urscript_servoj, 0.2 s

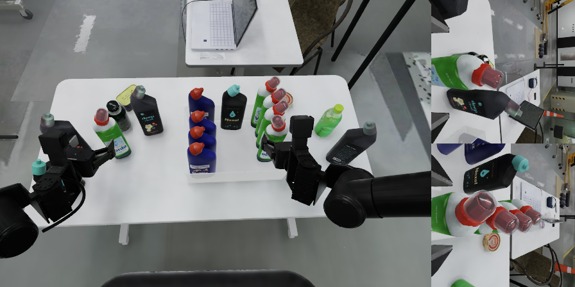R joints 81 -132 -32 -117 -105 -31 -48, 516 -215 194, 84 3 -55, 4 -100 0, 77. L joints -23 76 -58 -116 75 -3 34, 508 303 205, 90 -11 -42, -12 -99 1, 97. Camera 146 -7 851, 47 -3 -88, -2 -100 2
servoj([1.4056, -2.2990, -0.5578, -2.0466, -1.8355, -0.5406, -0.8358]) # right
rq_move(71) # right
servoj([-0.3943, 1.3244, -1.0054, -2.0330, 1.3066, -0.0528, 0.5866]) # left
rq_move(23) # left

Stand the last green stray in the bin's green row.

servoj([1.3877, -2.2853, -0.5509, -2.0724, -1.8257, -0.5371, -0.8508]) # right
rq_move(70) # right
servoj([-0.3909, 1.3405, -1.0073, -2.0220, 1.3007, -0.0596, 0.5337]) # left
rq_move(39) # left
